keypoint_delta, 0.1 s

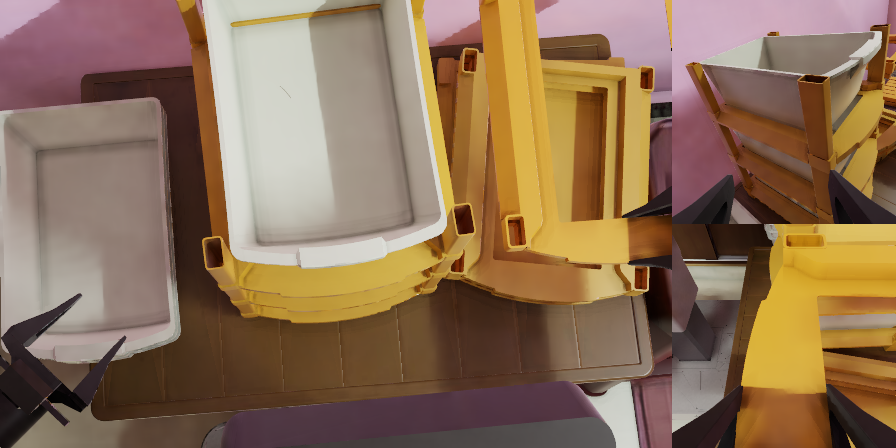R 337 1124 205, -83 55 -6, -7 0 100, 49. L -241 1021 100, 67 14 73, 71 18 -68, 59. Camera 1482, 0 98 19, 100 0 0

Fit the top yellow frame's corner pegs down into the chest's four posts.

R495444501498499537503500450 L500500500503501497497499503
